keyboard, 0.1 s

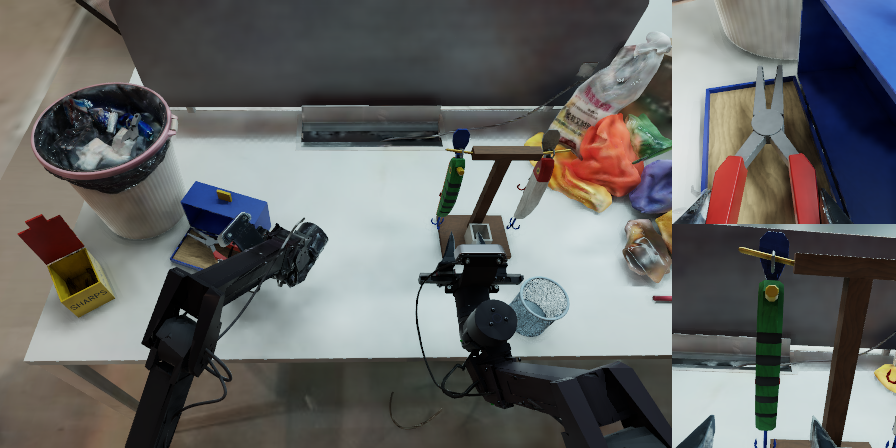R 233 682 438, 2 -8 100, 100 0 -2, 44. L -214 817 489, -79 42 45, 49 -1 87, 51. Camera 867, 1 82 57, 100 -1 0

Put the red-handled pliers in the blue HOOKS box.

L> a2 f3 w2 q1 x3
